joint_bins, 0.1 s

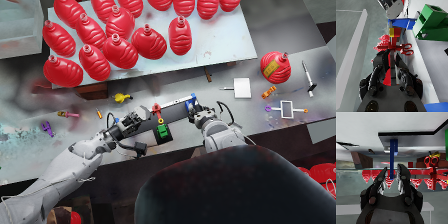R joints -79 -64 58 -110 107 -33 -51, 456 -150 106, 73 6 -68, -8 100 0, 25. L joints 28 -59 14 -60 104 40 29, 475 32 128, 39 -92 -6, -8 3 -100, 13. Camera 163 35 1042, 31 -8 -95, -26 -97 0

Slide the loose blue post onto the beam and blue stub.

128 128 128 128 128 128 128 55 128 128 128 127 129 128 127 68
